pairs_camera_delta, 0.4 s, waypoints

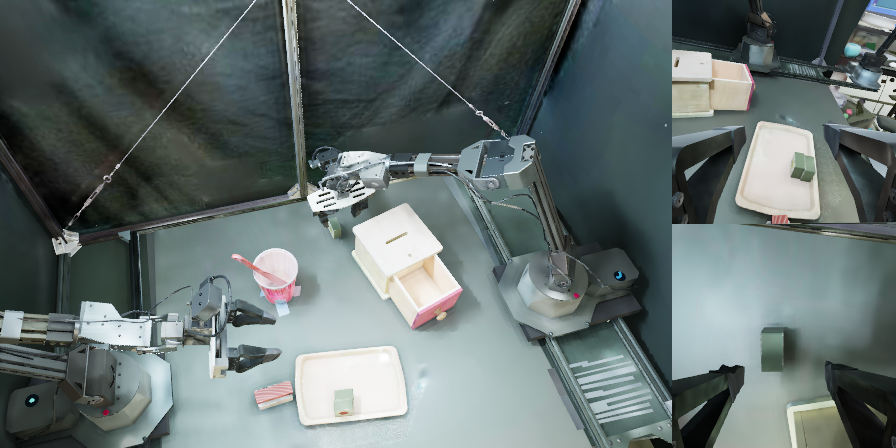R 10 -13 1280, -4 45 89, 93 -30 20, 61. L -112 198 946, 96 5 27, 17 66 -74, 61. Camera 1094, 0 -59 -81

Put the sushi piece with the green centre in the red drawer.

R: position x=-10 y=+19 z=+39 rotation rx=+0.3 ry=-0.4 rz=+0.6
